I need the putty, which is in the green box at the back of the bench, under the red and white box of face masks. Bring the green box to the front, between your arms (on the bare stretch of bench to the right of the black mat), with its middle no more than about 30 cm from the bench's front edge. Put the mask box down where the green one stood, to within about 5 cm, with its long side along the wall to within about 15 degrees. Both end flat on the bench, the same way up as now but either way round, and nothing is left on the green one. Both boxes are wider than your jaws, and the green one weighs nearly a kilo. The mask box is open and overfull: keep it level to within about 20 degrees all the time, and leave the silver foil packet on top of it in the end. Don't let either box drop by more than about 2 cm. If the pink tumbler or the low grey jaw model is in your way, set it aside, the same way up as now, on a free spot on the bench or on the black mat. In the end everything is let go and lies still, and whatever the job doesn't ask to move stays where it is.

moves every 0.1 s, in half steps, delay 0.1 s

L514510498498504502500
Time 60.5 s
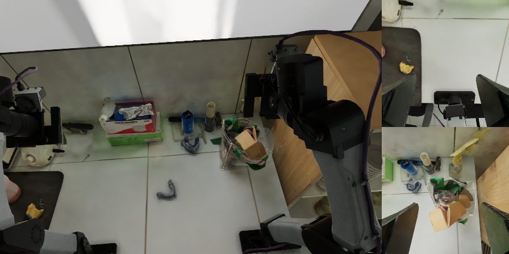C556 R546616347497552585600503502087 L393646337495589545600501509087

L529520493496508502500
L553534490492516503500
L566534485493518505500
L566528483497518508500
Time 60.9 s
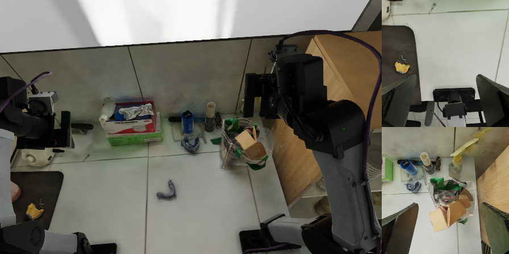C556 R546616347497552585600503502087 L400654336499592538600501500087

L565526481499516508500
L564528483497514508500
L562530485497514508500
L564532485495514506500
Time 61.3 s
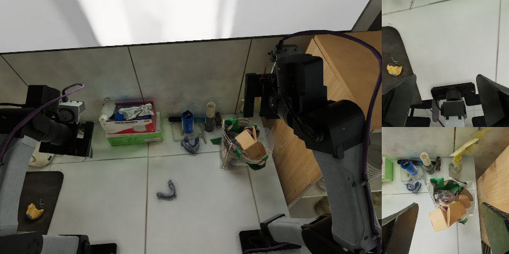C556 R546616347497552585600503502087 L413660333501594533599504486087

L564534485495514506500
L562532485497512506500
L564534485495514506500
L564538485495514508500
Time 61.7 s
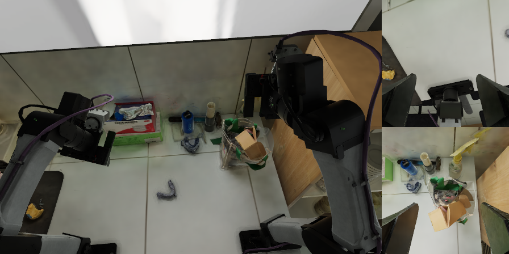C556 R546616347497552585600503502087 L424667330502596527596505474087

L564540487493514507500
L566546489491514507500
L565550491489514507500
L564552489489514507500
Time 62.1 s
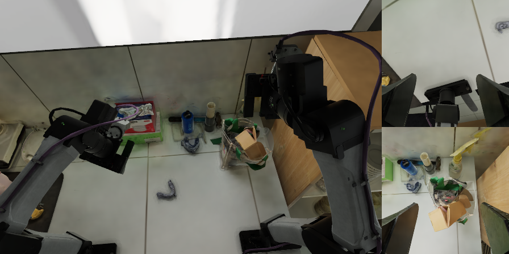C556 R546616347497552585600503502087 L434673328503597524593506464087

L566550487489514507500
L566550487489514509500
L566550487489514509500
L566552487487516509500
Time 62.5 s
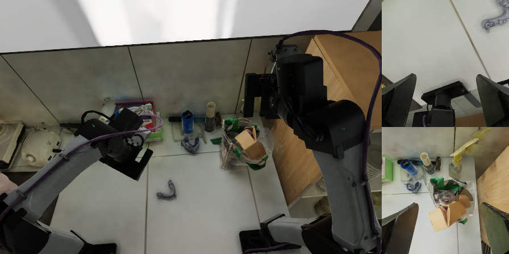C556 R546616347497552585600503502087 L448681326503599516588506452087

L566552485487516509500
L566548485487516507500
L570544486489516505500
L574538486490516503500
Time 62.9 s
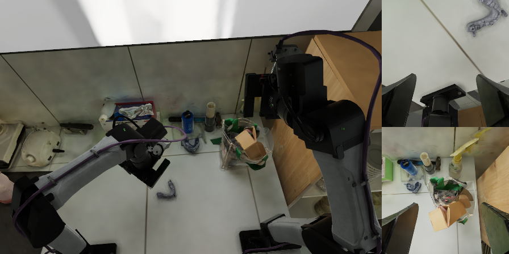C556 R546616347497552585600503502087 L458691323498600509581506442087

L574532488490516501500
L555520492492512499500
L545516491492510499500
L542512489492508499500
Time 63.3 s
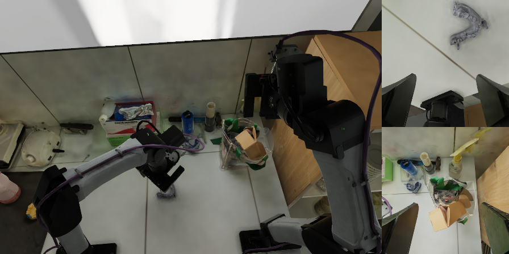C556 R546616347497552585600503502087 L466697323497600506576506436087

L544514489490510499500
L540514486490510501500
L532512485490508501500
L526508487492506499500
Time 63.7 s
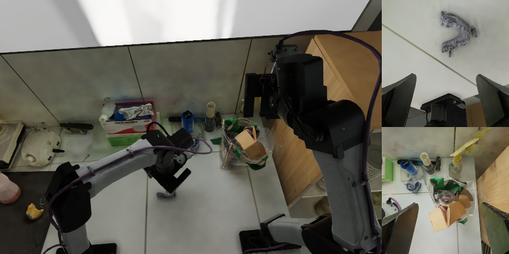C556 R546616347497552585600503502087 L472700322497600504574505433087

L524506487492506499500
L522506486492506499500
L523506489492506501500
L524506487490506501500
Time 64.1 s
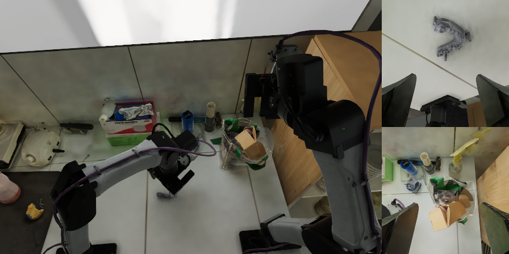C556 R546616347497552585600503502087 L474701322497600503572505431087

L517502488492506501500
L510500487492504501500
L504496486492504501500
L504496486492504501500
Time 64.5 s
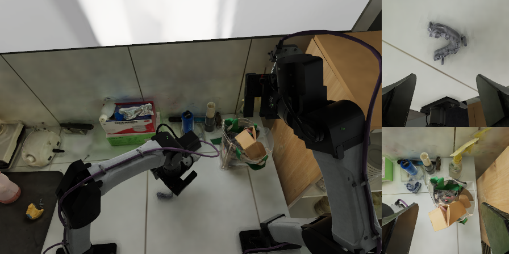C556 R546616347497552585600503502087 L476702322497600503572504430087

L504496486492504501500
L504496486492504501500
L502496486494502501500
L496498485494502503500
L493500489494502503500
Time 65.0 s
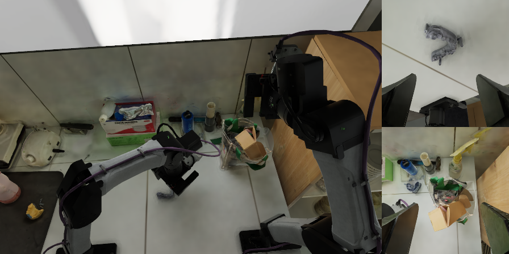C556 R546616347497552585600503502087 L477701321498600502571503430087

L493500493
L496500498
hold
hold
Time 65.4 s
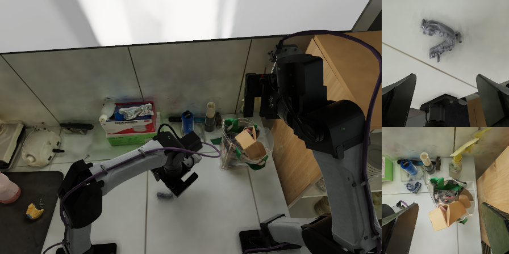C556 R546616347497552585600503502087 L476701320497600499571502429087

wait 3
L502524500502494500500
L504550498502488500500
L504568498502486500500
L506578499502484500500
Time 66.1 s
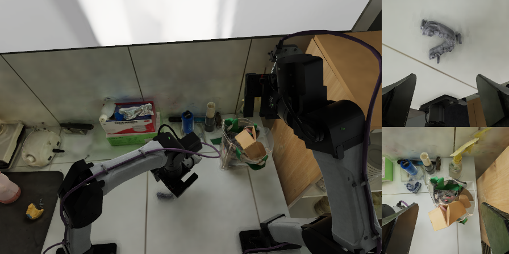C556 R546616347497552585600503502087 L476705319496600498572502430087

L510570501504486498500
L513552506504488496500
L513542506507490495500
L511538505505492494500
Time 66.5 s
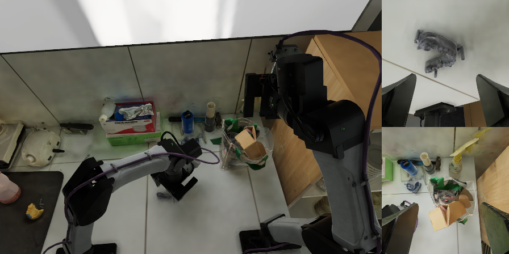C556 R546616347497552585600503502087 L476713319495600498574502433087

L506538501504494496500
L504536500504494498500
L504536500502494498500
L504534500502494498500
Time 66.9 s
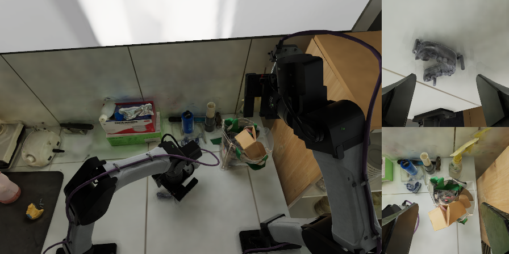C556 R546616347497552585600503502087 L477716320496600499574502433087

L504534498502494498500
L502528498502494498500
L502522498502494498500
L502518498502494498500
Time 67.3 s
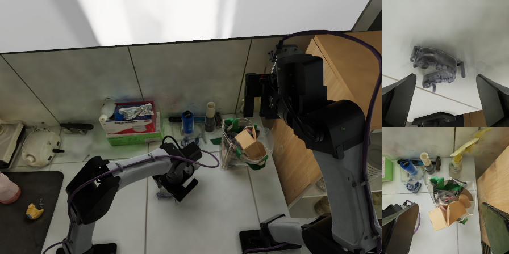C556 R546616347497552585600503502087 L477718320496600499574502433087

L500518496502494500500
L500516496502494500500
L500514496
L502508500
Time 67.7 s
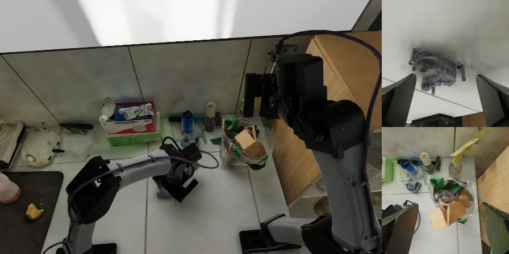C556 R546616347497552585600503502087 L477720319496600499575502434087

L502504500
hold
hold
hold
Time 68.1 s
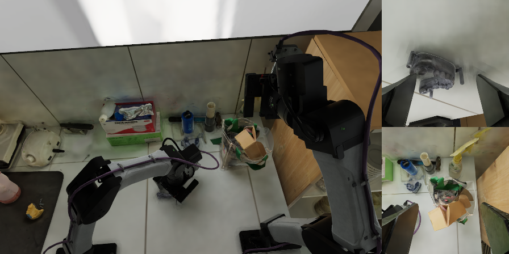C556 R546616347497552585600503502087 L477720319497600499576502435087

hold
hold
L498500500500500500460
L498500500500500500460
L498500500500500500460
